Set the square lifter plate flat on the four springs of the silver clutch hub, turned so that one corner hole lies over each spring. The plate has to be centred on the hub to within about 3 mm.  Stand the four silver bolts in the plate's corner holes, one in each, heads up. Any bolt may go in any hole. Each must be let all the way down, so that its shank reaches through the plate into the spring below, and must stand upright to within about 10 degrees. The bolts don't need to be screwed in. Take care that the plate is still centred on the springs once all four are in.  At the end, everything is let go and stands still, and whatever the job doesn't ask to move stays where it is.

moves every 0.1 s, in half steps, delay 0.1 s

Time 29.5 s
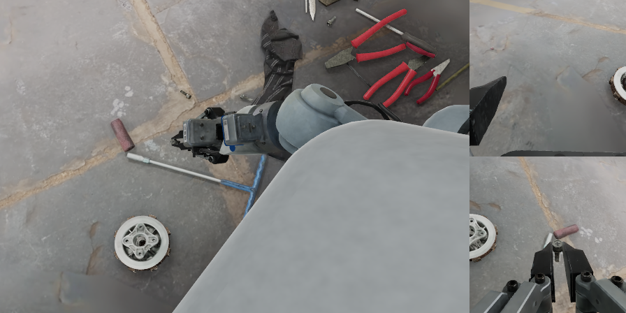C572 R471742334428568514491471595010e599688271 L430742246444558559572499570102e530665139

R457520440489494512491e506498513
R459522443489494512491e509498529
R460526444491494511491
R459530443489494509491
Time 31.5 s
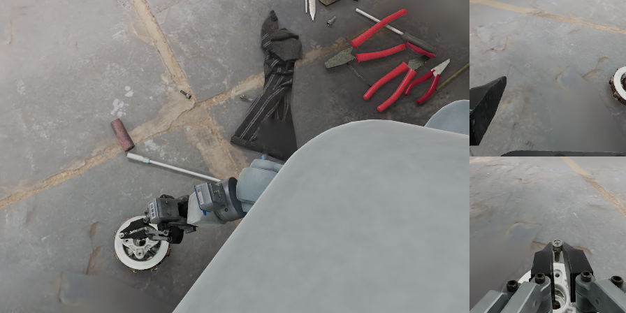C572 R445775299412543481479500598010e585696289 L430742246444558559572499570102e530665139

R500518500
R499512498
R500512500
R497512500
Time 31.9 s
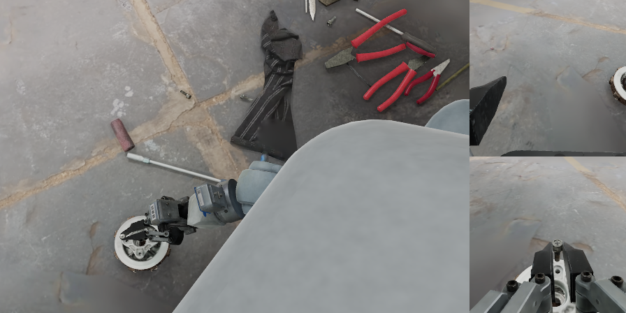C572 R445777299412543481479500598010e584696292 L430742246444558559572499570102e530665139

R497510500e495500515
R497504500e497500515
hold
hold
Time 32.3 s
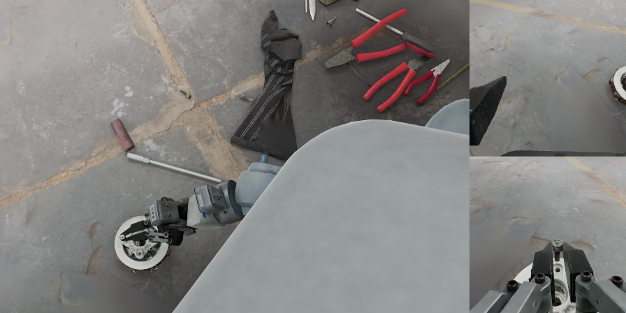C572 R444779299412543481479500598010e584696293 L430742246444558559572499570102e530665139

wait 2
R503506500
R506512500
R504516499
R500514500
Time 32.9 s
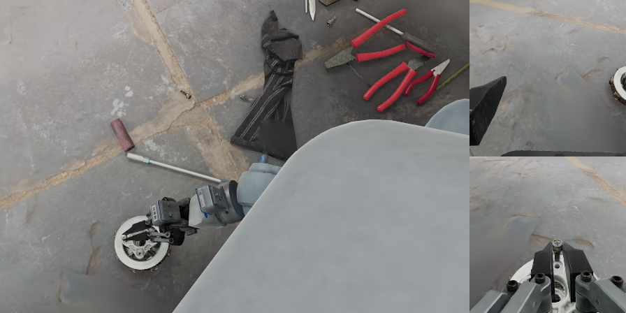C572 R445780299412543481479500598010e583696294 L430742246444558559572499570102e530665139

R499510498e493500516
R499510498e494500518
R502512499
R502510499
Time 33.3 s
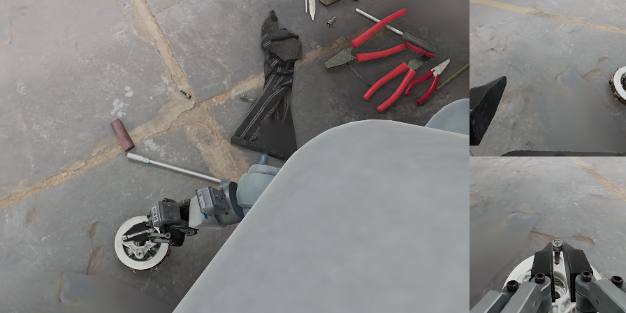C572 R445782299412543481479500598010e582696296 L430742246444558559572499570102e530665139

R502508499
R499506498
R499504498
hold
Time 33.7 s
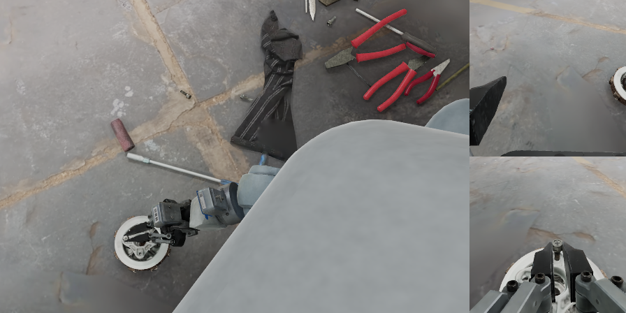C572 R445784299412543481479500598010e582696296 L430742246444558559572499570102e530665139

hold
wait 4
R499504498
R499508498
R499512498
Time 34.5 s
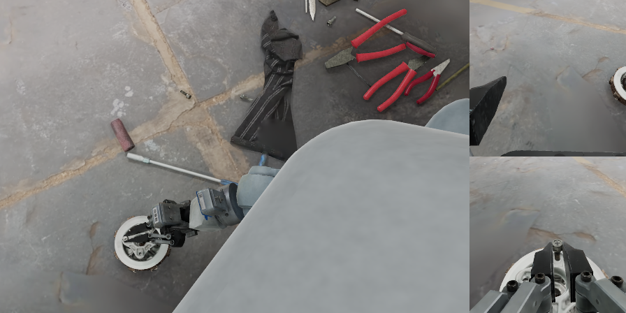C572 R445784299412543481479500598010e581697296 L430742246444558559572499570102e530665139

R500514500
R500512500
R500510500e493500516
R500506500500498500515e497498518
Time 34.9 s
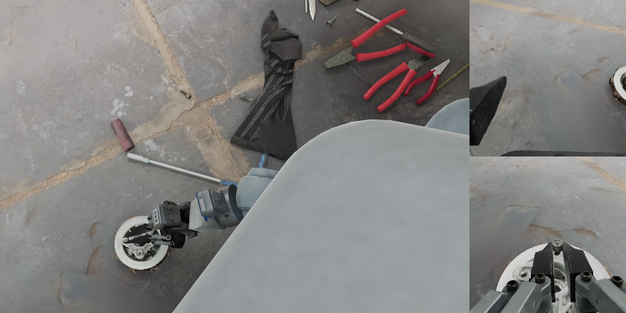C572 R444786299412543481479500598010e580697296 L430742246444558559572499570102e530665139

R502504499500498500515
R501502502500500500513
R503502500500500500505
hold
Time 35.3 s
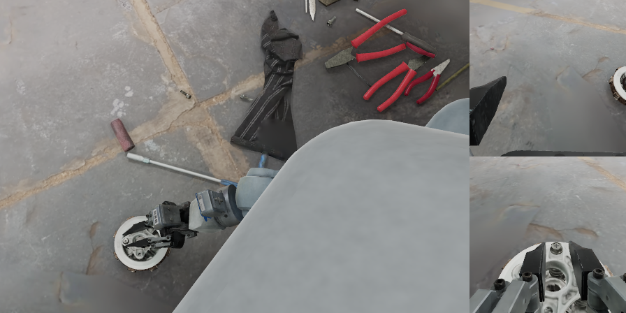C572 R444787299412542480478500598023e579697298 L430742246444558559572499570102e530665139

hold
hold
R511486507504500499500
R519472513509502498500
R531464527515504495500
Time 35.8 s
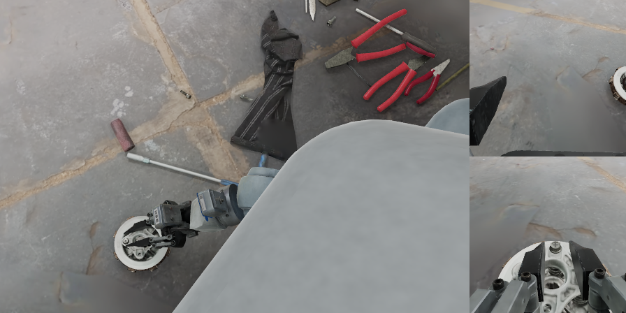C572 R446786300412544481479499598024e582696298 L430742246444558559572499570102e530665139

R537460537519504494500
R542462546522504495500
R541466549522504495500
R544474549520504493500
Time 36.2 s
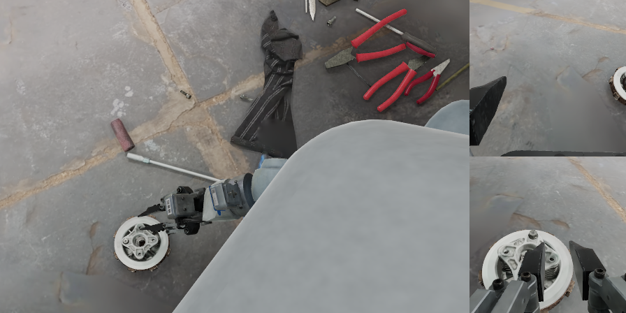C572 R454780308414550490481486597024e592691300 L430742246444558559572499570102e530665139

R544478552520504493500
R544482552519504492500
R544484552521504490500
R543484553521504490500
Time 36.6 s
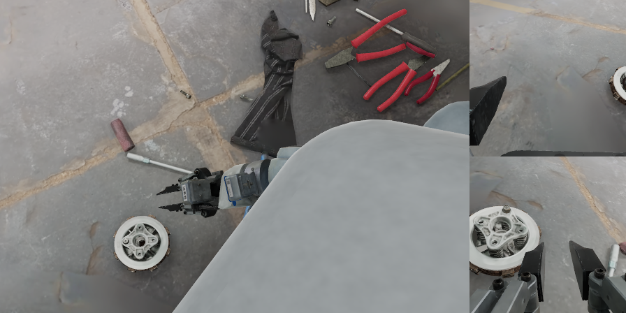C572 R463777319417556501483473595024e601685303 L430742246444558559572499570102e530665139

R544484552519504489500
R545486553518502487500
R544488555518502487500
R544490557519502489500
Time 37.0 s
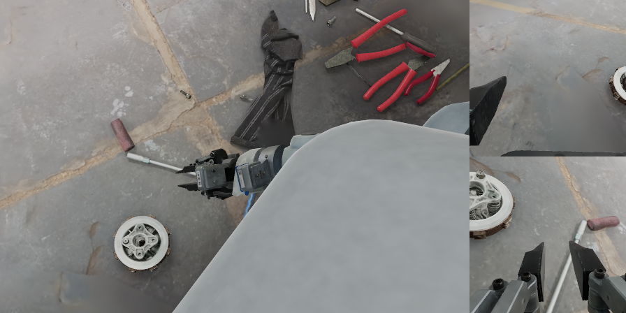C572 R472775330422562510482462591024e607680306 L430742246444558559572499570102e530665139

R544490555518502487500
R545492553517502486500
R544490555517500486500
R544494555517500486500
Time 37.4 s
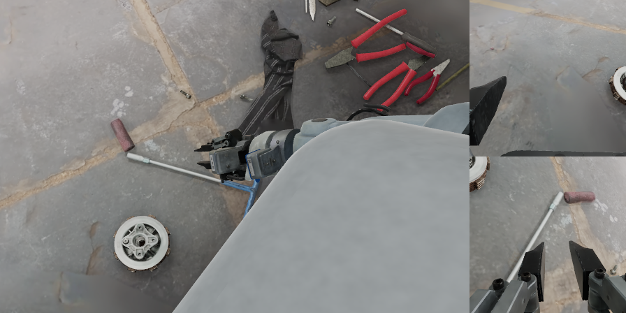C572 R482774341429568519479453586024e611675310 L430742246444558559572499570102e530665139

R544494557517500486500
R544494555515500484500
R545496556514500483500
R544496555514500483500
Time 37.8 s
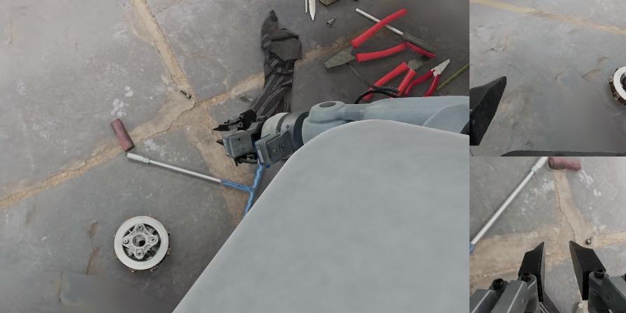C572 R491773352437573527473447580024e613670314 L430742246444558559572499570102e530665139

R544496555514500483500
R544496555513500481500
R544498555512498480500
R541498557512498480500
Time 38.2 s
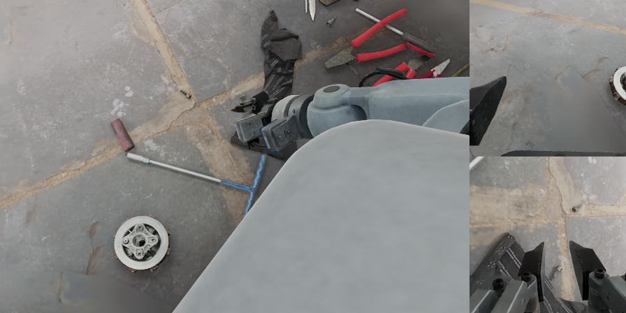C572 R501773363447578534466444575024e614665319 L430742246444558559572499570102e530665139

R541496560511498482500
R542498559510498481500
R546502560510498478500
R541500560509498479500e493490519
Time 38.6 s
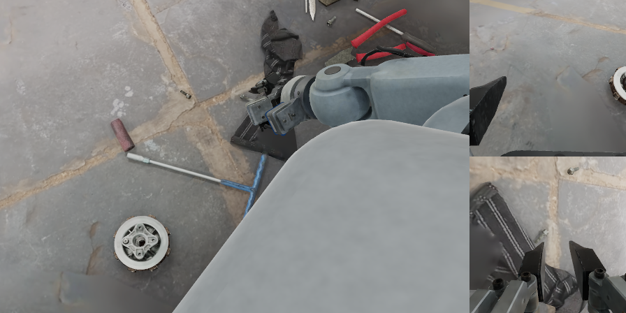C572 R509773374458582539457444571024e614661325 L430742246444558559572499570102e530665139

R544502557509498479500e493492516
R545500562507498478500
R545500562506498479500
R542502562506498479500
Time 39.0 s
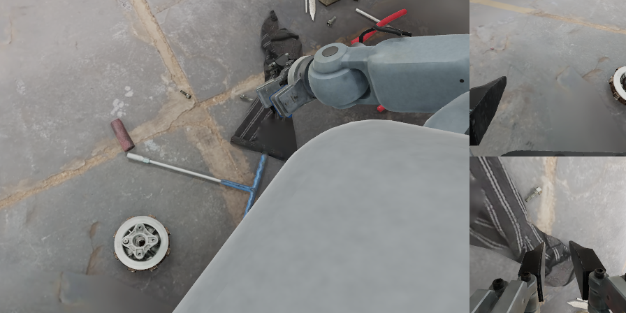C572 R518774385470586542447448567024e612658330 L430742246444558559572499570102e530665139

R545506559505498478500
R543504560503498476500
R545504562502496477500e485502516
R545506562500496479500e483506511
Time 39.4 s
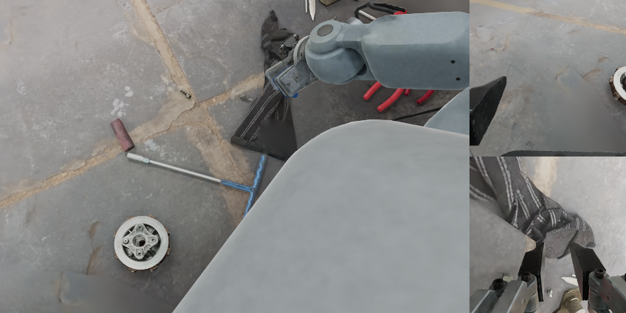C572 R527775396483588544438456565024e609656336 L430742246444558559572499570102e530665139

R546508560500498479500
R545506562500498479500
R545508562499496477500
R545508562497496479500
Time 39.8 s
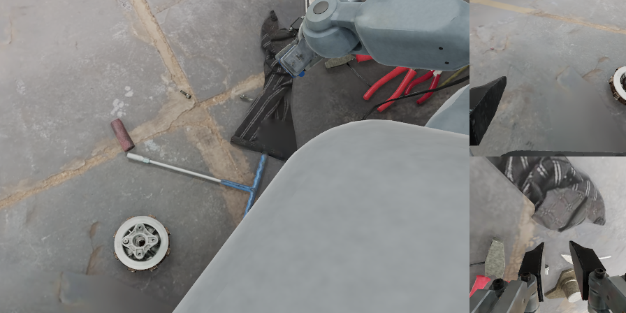C572 R537777407496590543430467563024e605657339 L430742246444558559572499570102e530665139

R546510560497498479500
R546512560495498478500
R541516554494498481500
R527508538498498488500
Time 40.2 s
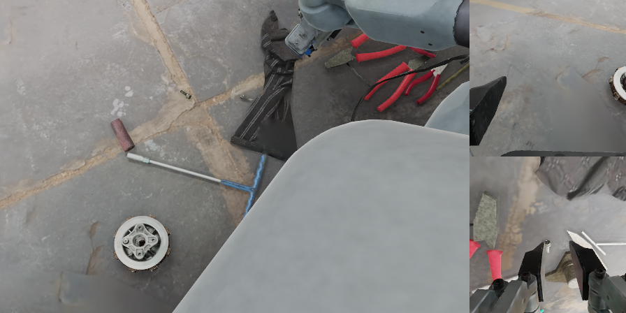C572 R545779418509591540424481562024e598659343 L430742246444558559572499570102e530665139

R523512527497500490500
R521514524495498488500
R520512530497498490500
R519510526496500493500
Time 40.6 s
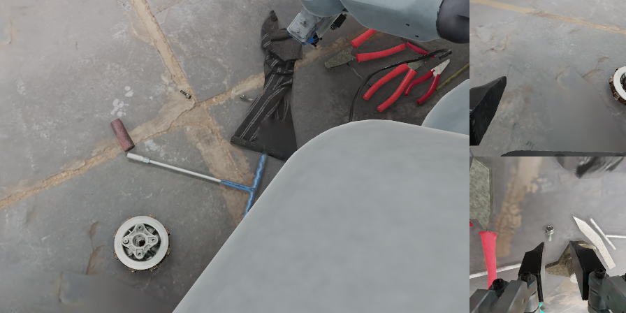C572 R550782424515592537422488561024e593661345 L430742246444558559572499570102e530665139

R513506515
R509508511498500494500
R506510508496498493500
R502512509496498493500
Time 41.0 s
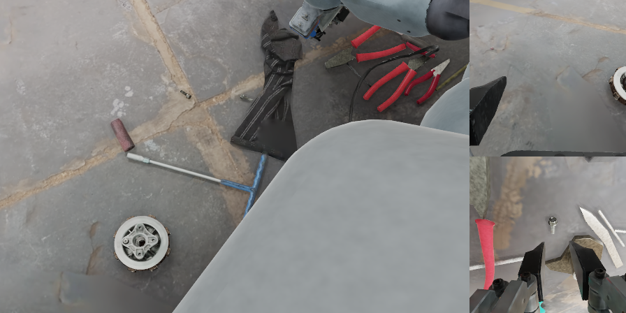C572 R553783427519592535421493561024e589663346 L430742246444558559572499570102e530665139

R506510510496498493500
R505510509496500493500
R508508509498500494500
R502504506
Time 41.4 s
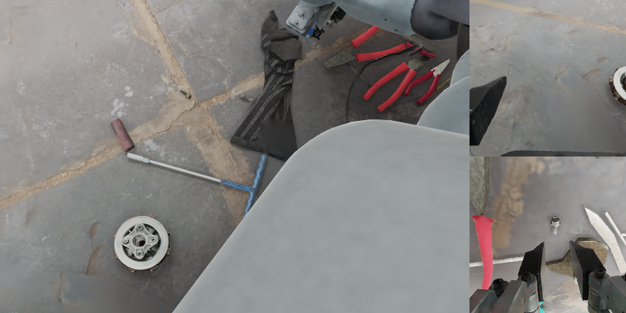C572 R554785429524591533420499560024e584665347 L430742246444558559572499570102e530665139

hold
hold
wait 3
R500514503
R501526504
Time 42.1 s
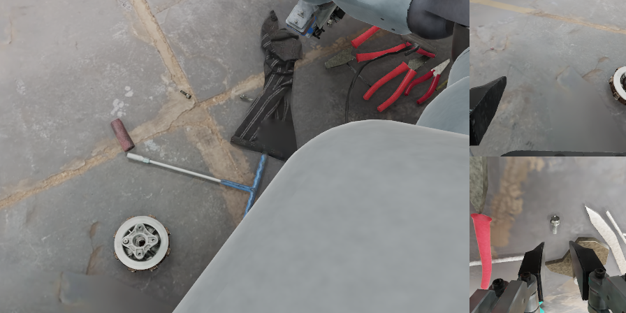C572 R554786429524591533420500560024e583666347 L430742246444558559572499570102e530665139

R504532502
R507530505500504500500
R507518505
R504514505
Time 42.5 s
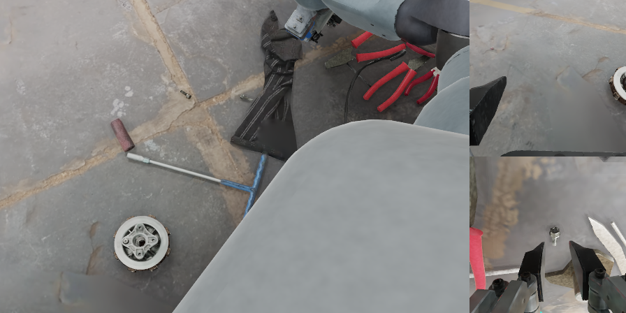C572 R554792430524591532420499561024e578669346 L430742246444558559572499570102e530665139

R505516506
R501520502
R504512502
R504508502
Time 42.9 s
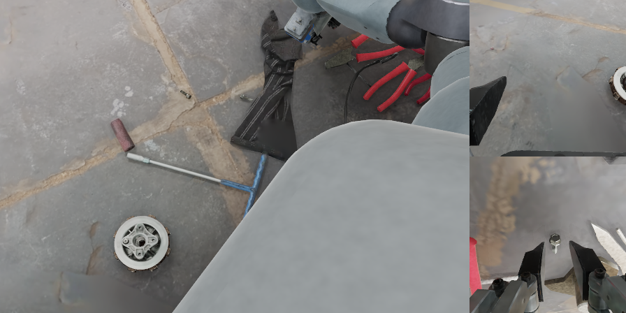C572 R554795430524591532421499561024e575671346 L430742246444558559572499570102e530665139

R503510503
R501516502
R503512503
R505508503
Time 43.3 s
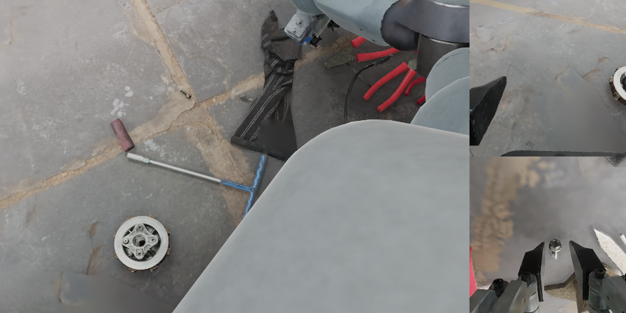C572 R554797431524591532421499561024e573672346 L430742246444558559572499570102e530665139

R504504502
hold
hold
hold
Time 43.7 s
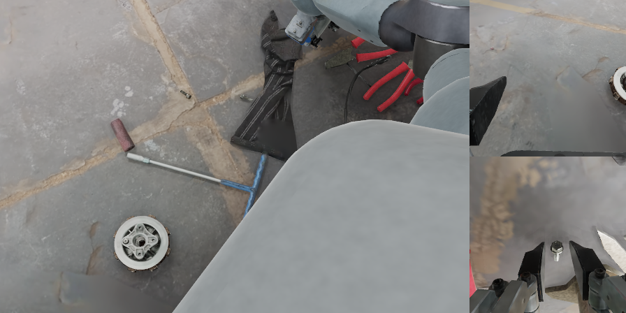C572 R555798431524591532421499561024e572672346 L430742246444558559572499570102e530665139

hold
R500500500500502500476
R500500500500502500476
R500498500500500500485
R501498502500500500492
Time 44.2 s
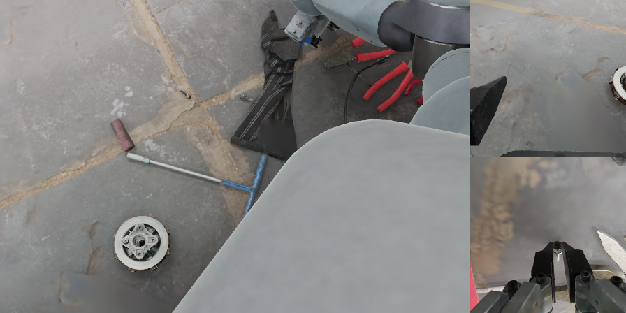C572 R555798431525591532421500561009e572672346 L430742246444558559572499570102e530665139

R501500502500500500492
R503500500500500500492
R496482495503502503492
R491466492505504506492
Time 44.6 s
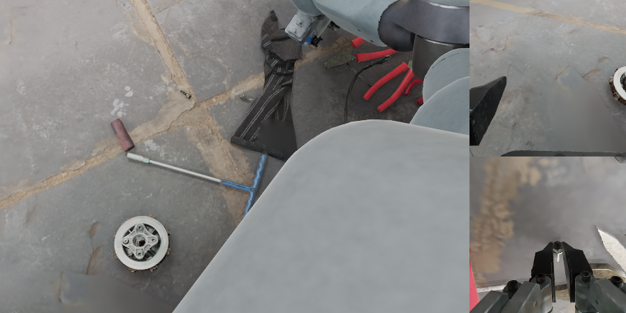C572 R555798431524591533421499562009e573672346 L430742246444558559572499570102e530665139

R482452482509506511492
R468448469511506517492
R466460466509502516492
R470474471505500512492
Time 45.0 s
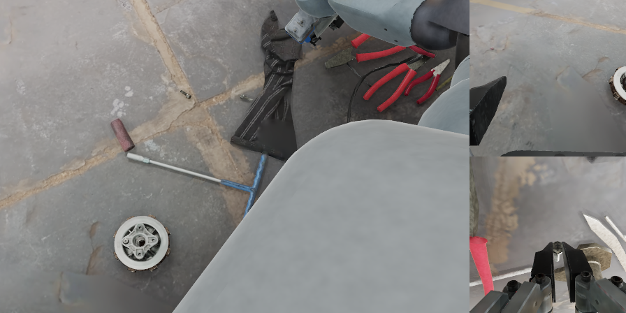C572 R552789427519591537425489566010e585668344 L430742246444558559572499570102e530665139

R482488482502500506492
R494496492
hold
hold
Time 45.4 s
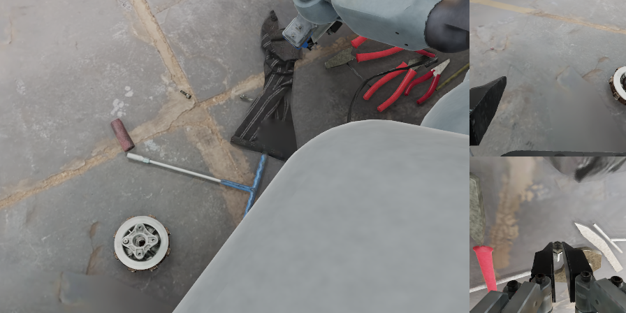C572 R549786424516591539426485565010e590666343 L430742246444558559572499570102e530665139

R494490492503502503492
R486482483504504507492
R470476468506506513492
R460470456510506518492
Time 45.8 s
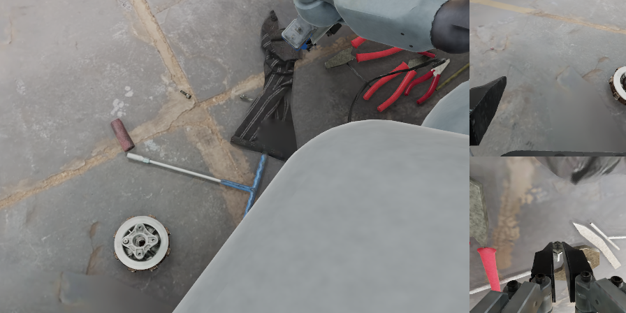C572 R548784422514590541428481567010e593664342 L430742246444558559572499570102e530665139

R453472445508506519492
R454474442507506520492
R453474445505506522492
R455476444504506520492
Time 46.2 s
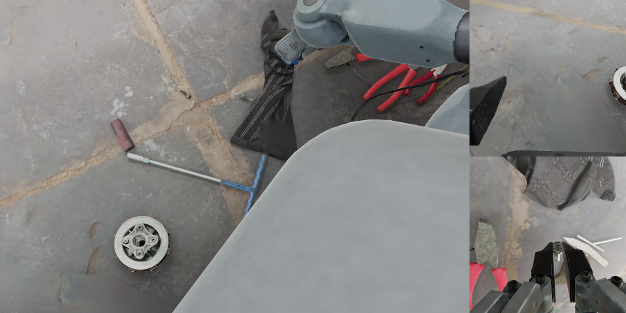C572 R539778413504589546436467570010e601663338 L430742246444558559572499570102e530665139

R453478445504506520492e529518457
R451482442504506523492e527528445
R454484440501508523492
R455482444503508521492
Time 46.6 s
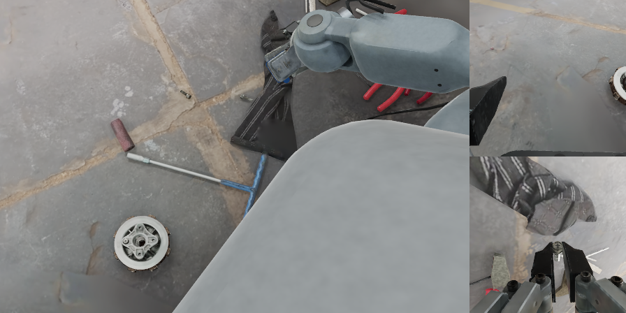C572 R530774402493587548445456571010e606665330 L430742246444558559572499570102e530665139

R450482445503506521492
R454488440500506521492e514540427
R455488441498506523492e509546418
R455488441497508524492
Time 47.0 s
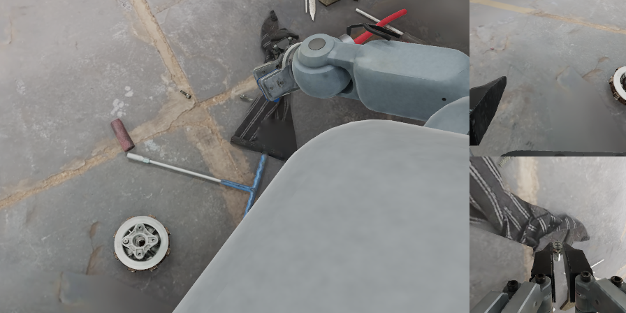C572 R521771391483585550456448573010e609670320 L430742246444558559572499570102e530665139

R455486447498506523492
R453488445498506523492
R455490441497506521492e493538414
R455490441494506521492e488540405
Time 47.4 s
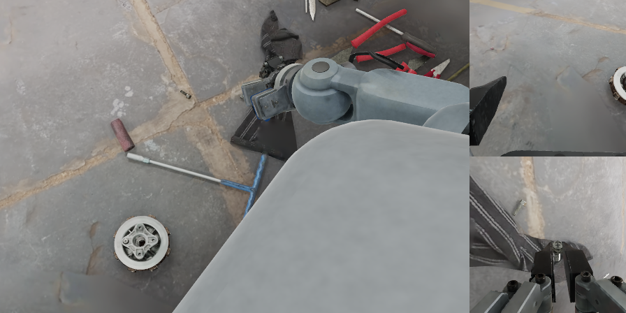C572 R512769381472582550468443575010e610676307 L430742246444558559572499570102e530665139

R455492444493506522492
R456490448495506522492
R455492444493506522492
R455494441491504521492e481522422
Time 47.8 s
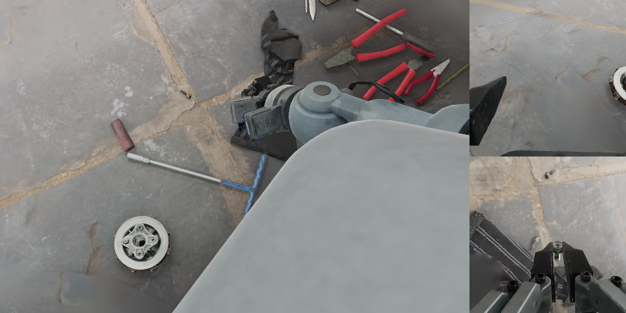C572 R503767369461579548480442579010e608682291 L430742246444558559572499570102e530665139

R455492447491504521492e476522423
R456496443491506521492
R457494447491506521492
R455498441488504520492
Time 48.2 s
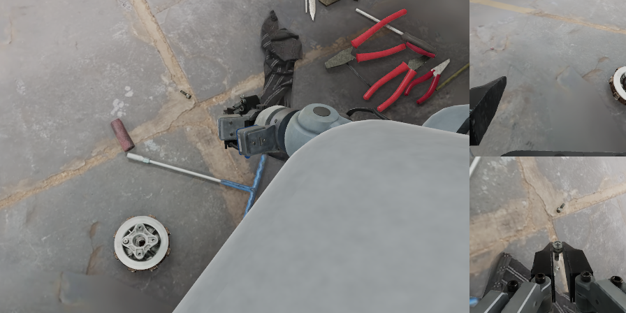C572 R494766359452575545492444583010e604685278 L430742246444558559572499570102e530665139

R454498442488502520492
R454498442490502519492
R456502443489504518492e499500490
R457504440486504517492e503498500
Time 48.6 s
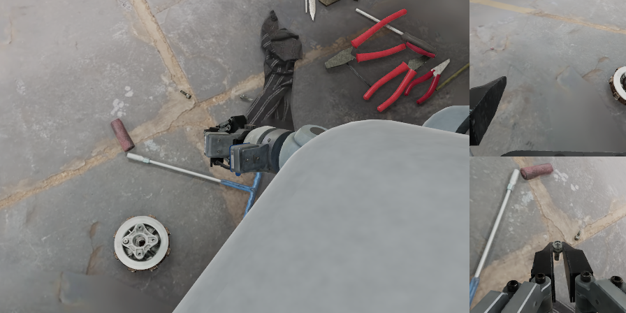C572 R484765348442570541502450587010e602686271 L430742246444558559572499570102e530665139

R459506440486500517492
R457504440486500517492
R458508441485502516492e497502503
R455506441485502516492e500504516
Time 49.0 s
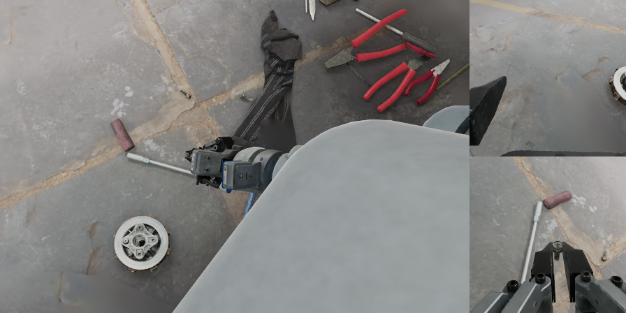C572 R475765336434566535509460591010e601687269 L430742246444558559572499570102e530665139

R455508444486500514492
R454508442485500516492
R454510442482500516492e490508513
R455510444483500514492e492508528
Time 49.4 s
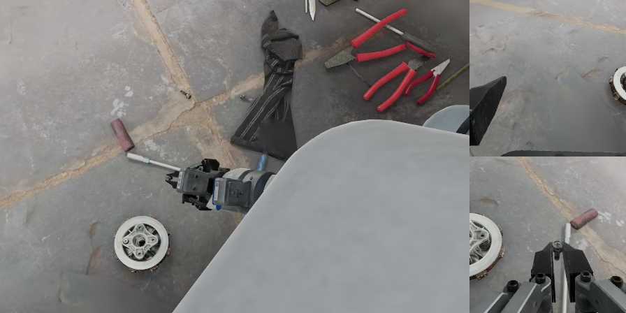C572 R466766325427562529514472595010e599688269 L430742246444558559572499570102e530665139

R455512447485498513492
R455516441483500514492
R457520447482500513492e482514518
R465524453485500510492e484512534
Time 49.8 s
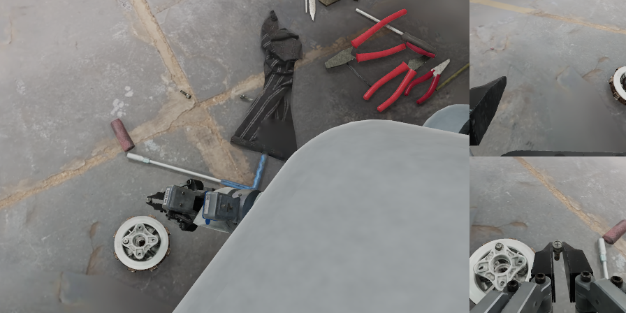C572 R457768314421557522517486598010e596690271 L430742246444558559572499570102e530665139

R474520470491498508492
R482524473488498508492
R486526483488498508492e489508530
R491526489490500506492e493506538
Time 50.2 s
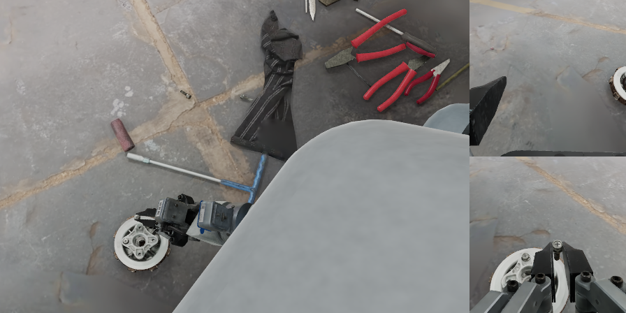C572 R452772307417553516517496598010e594692275 L430742246444558559572499570102e530665139

R495518494494498502492
R498514494
R497512500
R499516498e496502527
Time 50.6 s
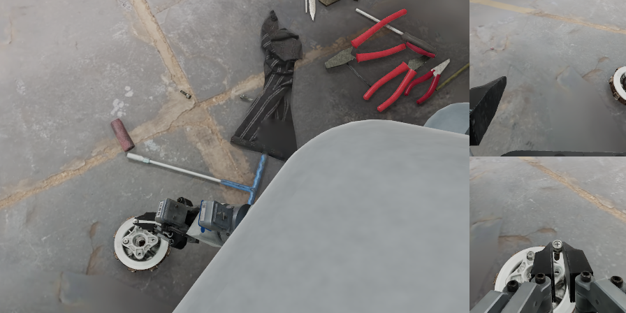C572 R451776307416552514516500599010e593693280 L430742246444558559572499570102e530665139

R499512498e499502533
R499512498
R499514498
R499510498
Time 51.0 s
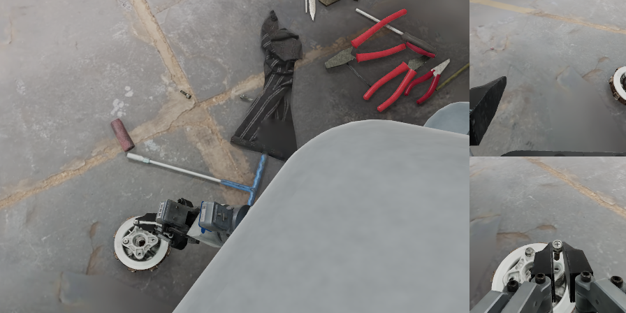C572 R451778307416552514516500599010e592693284 L430742246444558559572499570102e530665139

R499504498
R496500498e498500510
hold
hold
